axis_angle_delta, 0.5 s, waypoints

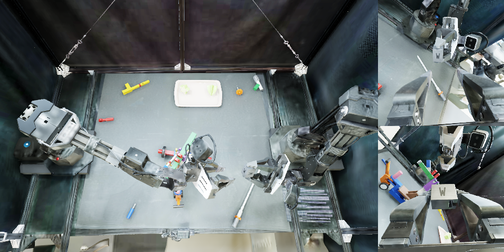R -133 -212 213, 6 98 17, 53 -18 83, 37. L -155 -134 258, 15 -90 -42, -78 -37 51, 44. Camera -319 -5 974, 41 -2 -91, -2 -100 2

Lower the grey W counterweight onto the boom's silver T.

right position: 0.0 0.0 0.0; gripper: 0.0
left position: 1.0 -2.6 -2.4; rotation: -0.77 -0.62 -0.13 6.8
